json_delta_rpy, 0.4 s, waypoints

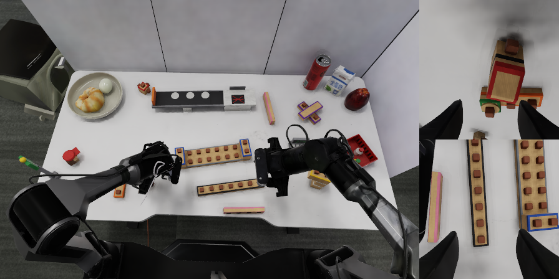R 220 -121 190, 10 41 -91, 98 13 17, 47. L 235 221 95, 12 42 -90, -99 9 -10, 45. Camera 2 0 859, 42 3 -91, 4 -100 -1

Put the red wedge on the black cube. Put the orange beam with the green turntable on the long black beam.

{"right": {"position": {"x": 21.6, "y": -59.7, "z": 6.7}, "rotation": {"roll": -10.0, "pitch": -2.6, "yaw": -10.6}, "grip": 0.50}, "left": {"position": {"x": 3.0, "y": 12.3, "z": 6.8}, "rotation": {"roll": -5.1, "pitch": -1.5, "yaw": 14.7}, "grip": 0.46}}
